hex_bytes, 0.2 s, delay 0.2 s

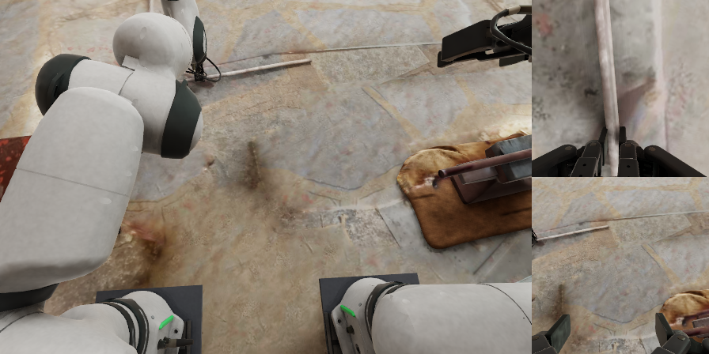R 300 310 301, -3 88 48, 100 1 5, 89. L -203 831 699, -1 99 12, -17 -12 98, 15. Camera 861, 3 93 36, 100 -3 0

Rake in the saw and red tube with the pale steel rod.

80080080080080080000A8078237287D9807816FFF
